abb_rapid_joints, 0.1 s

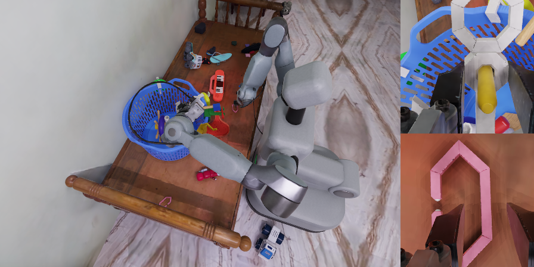R joints -94 -76 36 141 -116 34 13, 264 -311 22, 11 -37 -92, -96 -29 0, 29. L joints 76 50 -53 -88 -89 -21 67, 463 100 452, 17 -80 -58, -80 22 -55, 27. Camera 241 638 1180, 16 -49 -86, -95 -31 0
T_ROB_R: MoveAbsJ [-94.1,-75.7,36.4,141.1,-116.0,34.2,13.1], vmax, fine, tool0;
T_ROB_R: g_MoveTo 29.1;
T_ROB_L: MoveAbsJ [76.0,50.2,-52.8,-88.2,-88.9,-21.3,67.1], vmax, fine, tool0;
T_ROB_L: g_MoveTo 27.0;

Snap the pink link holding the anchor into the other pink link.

T_ROB_R: MoveAbsJ [-95.6,-76.6,35.3,140.6,-115.5,33.4,11.0], vmax, fine, tool0;
T_ROB_R: g_MoveTo 29.2;
T_ROB_L: g_MoveTo 0.0;
